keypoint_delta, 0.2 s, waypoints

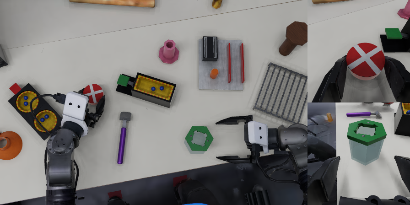R 160 915 163, -94 34 3, 3 0 100, 74. L -152 921 275, 30 44 85, 95 -2 -32, 50. Camera 958, 0 96 27, 100 0 0

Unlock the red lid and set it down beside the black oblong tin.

R500499501501501496501501505 L500512498484505504513503495
